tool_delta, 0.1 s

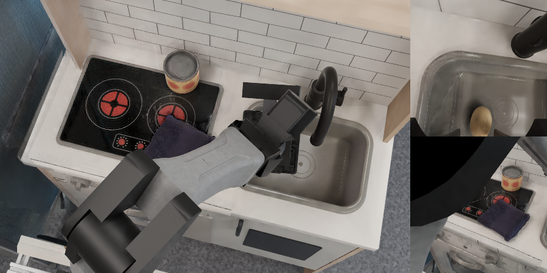R 124 894 288, 24 87 42, 97 -19 -17, 47. Camera 874, 0 94 35, 100 0 0

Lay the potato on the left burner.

R496503511501501501501
